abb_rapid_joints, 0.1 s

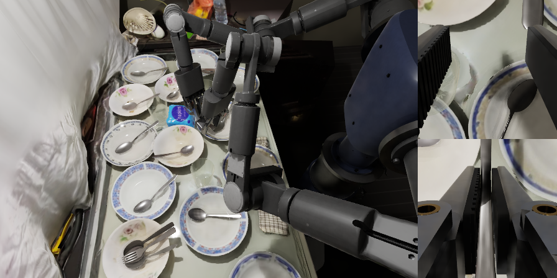R joints -28 102 78 -50 21 120 64, 522 -64 163, -22 17 -96, -62 -79 0, 6. L joints -138 -113 143 -97 -29 128 -40, 460 26 232, 17 -12 -98, -57 -82 0, 42. Camera 344 493 850, 14 -56 -82, -97 -24 0
T_ROB_R: MoveAbsJ [-28.1,102.4,77.6,-49.8,21.1,120.4,63.6], vmax, fine, tool0;
T_ROB_R: g_MoveTo 6.3;
T_ROB_L: MoveAbsJ [-138.3,-112.7,143.0,-97.4,-28.6,127.7,-40.5], vmax, fine, tool0;
T_ROB_L: g_MoveTo 42.2;

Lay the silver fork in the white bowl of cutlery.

T_ROB_R: MoveAbsJ [-26.2,104.5,77.9,-45.6,20.1,118.1,64.0], vmax, fine, tool0;
T_ROB_R: g_MoveTo 0.0;
T_ROB_L: MoveAbsJ [-140.9,-111.1,145.9,-95.7,-32.9,123.6,-41.4], vmax, fine, tool0;
T_ROB_L: g_MoveTo 43.9;
